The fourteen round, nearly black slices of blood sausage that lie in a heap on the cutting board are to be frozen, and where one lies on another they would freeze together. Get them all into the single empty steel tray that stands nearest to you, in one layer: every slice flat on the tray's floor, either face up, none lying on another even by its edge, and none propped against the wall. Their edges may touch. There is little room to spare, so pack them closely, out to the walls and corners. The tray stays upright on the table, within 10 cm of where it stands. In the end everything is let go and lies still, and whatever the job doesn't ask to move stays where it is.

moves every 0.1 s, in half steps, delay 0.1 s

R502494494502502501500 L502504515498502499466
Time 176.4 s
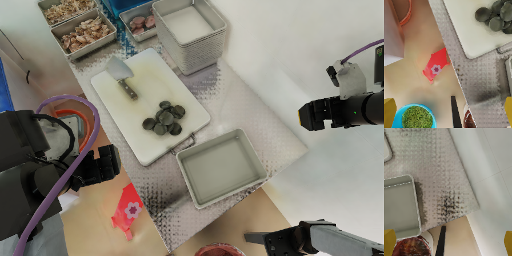C564 R575619317492588546598499520093 L439619285490589545597499524085

R505490487 L503506530496504499466
R509476471508504500500 L507516560494508498482
R516464455513506499500 L513518586494510498500
R517452434517508498500 L526526614494514498500
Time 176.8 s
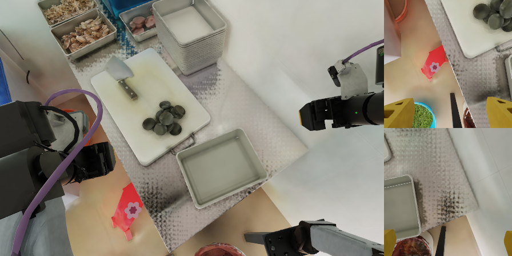C564 R576616315493586550598498518093 L441624293495592539598498518060

R519448420519510499500 L533532635494514498500
R517454411516510500500 L546544642494514500500
R517462411513512499500 L554554640494512500500
R513474417511510499500 L566562629493510502500
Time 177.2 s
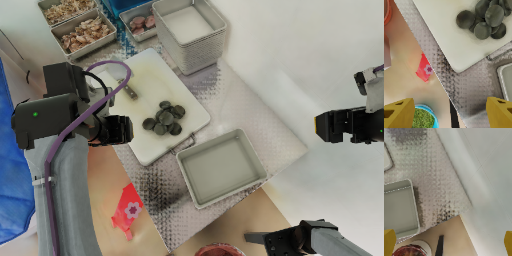C564 R579608305496580560599496513093 L449633312501595532600497507060

R509480424509508498500 L572566622495510503500
R508486438506508500500 L575568608495510503500
R504494452502506501500 L574570596497508503500
R502502469 L568564580497506505500
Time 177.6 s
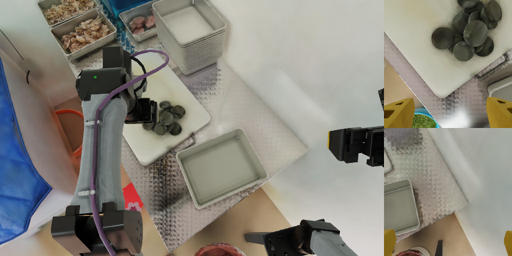C564 R580604296499575566599494508093 L462647329503597526600497498060

R501504480 L561558568498504506500
R502504486 L548548554499502504500
R501504488 L535542542499500504500
R501504488 L519532530497498503500
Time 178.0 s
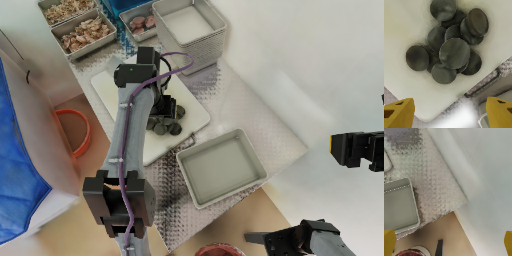C564 R580604295499576565600494508093 L471657337503598522600499493060

R499502487 L509526521
R499502489 L503514513
R498502491 L502506509
R500500494 L502506507
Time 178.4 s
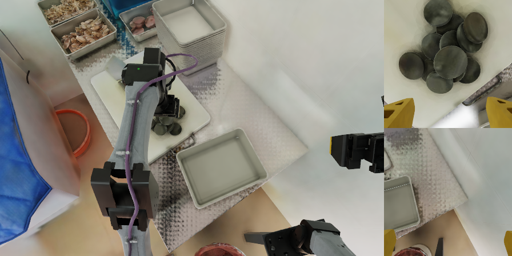C564 R580604294499577564600495507093 L472659339502598521600499493060

L502506507
L502506507
L502506507
L502506507
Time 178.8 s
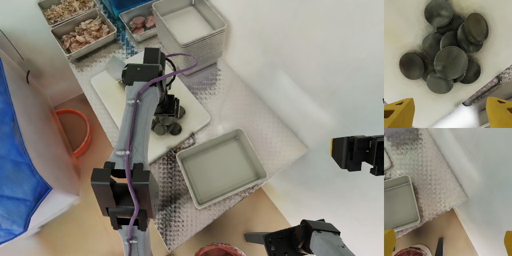C564 R580604293500576565600494507093 L472659339502598521600499494060

L503504505
L501500504
L499496502
L499496502
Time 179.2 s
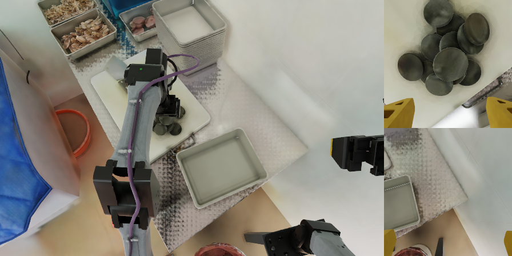C564 R580604293500576565600494507093 L472660339501598521600500494060

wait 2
L501484504510490503509
L502470509519482507509
L504484517528464513500
L506498518534450519495
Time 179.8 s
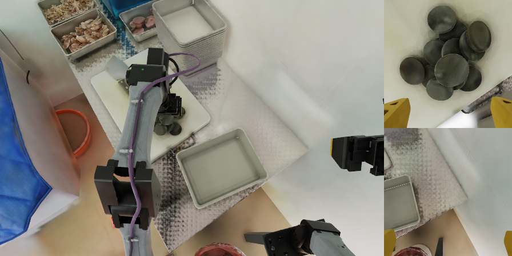C564 R580604293500576564600495507093 L473663341494597525600505504067

L503504519537448518495
L496504524537450516500
L488518522526464513500
L481532516512476509500
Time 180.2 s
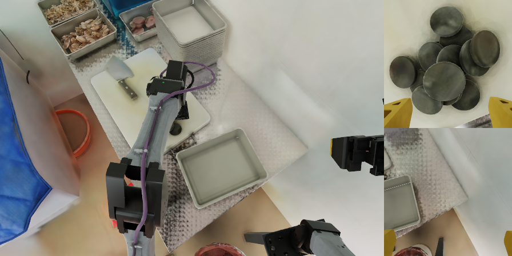C564 R580604293499576564600495507093 L475669343482593532597512522064

L483520508507486506500
L487518501501492504500
L489520495497494503500
L490522491495496503500
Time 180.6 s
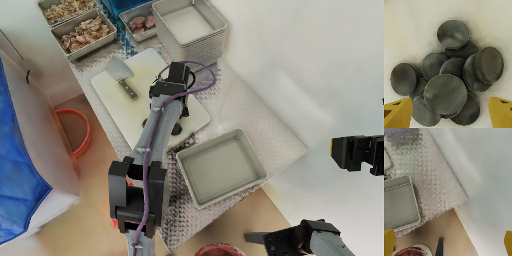C564 R580604293499576564600495507093 L475669345479591535596512527064

L490520491495496503500
L490518491497498503500
L490524491495498505500
L492528492493498504500
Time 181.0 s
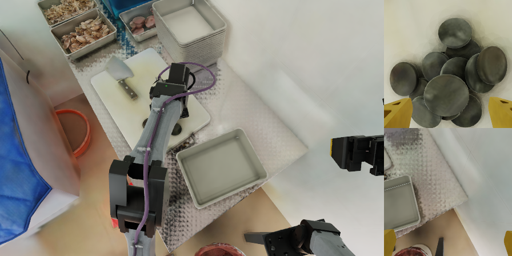C564 R580604293499576564600495507093 L474671344478592533595513528064

L495520497
L497518497496500501500
L497514497
L499516498496500501500
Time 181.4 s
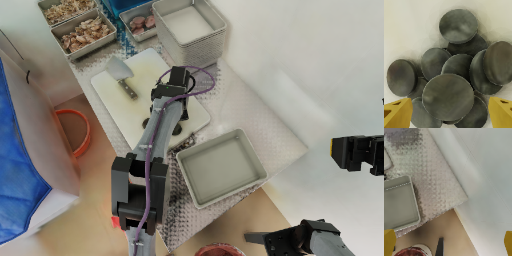C564 R580604293499576564600495507093 L474674344477592532595514528064

L499518498
L497518497
L497512497496500501500
L497508497
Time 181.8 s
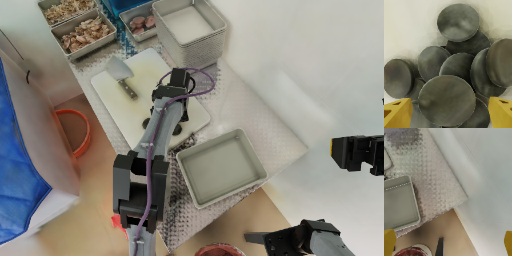C564 R580604293499576564600495507093 L474676343476592530595515528064

L499506498
L499504498
hold
hold
